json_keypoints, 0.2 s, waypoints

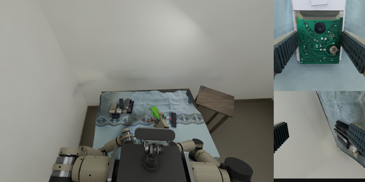R 438 -79 248, 89 23 -39, -45 36 -82, 75. L 295 132 22, 13 -6 -99, -38 -92 0, 56. Camera -123 67 1183, 66 2 -75, 5 -100 2
{"right": {"points": [330.7, -106.7, 293.9, 459.2, -96.3, 286.7, 416.6, -61.9, 208.6]}, "left": {"points": [279.2, 138.8, 141.3, 280.0, 97.0, 22.5, 309.3, 167.4, 22.4]}}

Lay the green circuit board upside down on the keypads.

{"right": {"points": [330.9, -105.6, 294.0, 456.5, -75.8, 292.2, 420.2, -80.8, 204.1]}, "left": {"points": [279.3, 138.4, 138.5, 281.0, 98.8, 19.7, 308.5, 165.3, 19.7]}}
